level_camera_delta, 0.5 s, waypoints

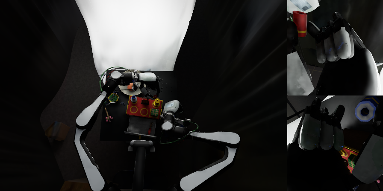R 206 1121 305, 3 100 -1, -15 0 -99, 59, tips 39 113 70, 43 32 80, 23 76 1, 39 72 -12, 53 71 -25. L 70 969 374, 47 13 -87, 88 -12 46, 18, tips 34 -94 74, 36 -54 81, 15 -76 10, 30 -76 -4, 44 -76 -15. Camera 1184, 1 93 37, 100 -1 0

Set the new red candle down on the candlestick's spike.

R500500500500500500507t500499500i500500500 L519532501479499504482t500500500i500500500
